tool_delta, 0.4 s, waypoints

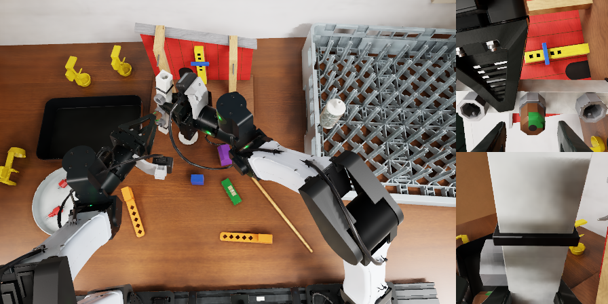R -138 601 357, -88 8 48, 48 13 86, 24. L -172 617 309, 47 14 87, -15 99 -8, 37. Camera 792, 0 93 36, 100 0 0

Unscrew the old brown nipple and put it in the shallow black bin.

R500500500500500500487 L499500517501500501499
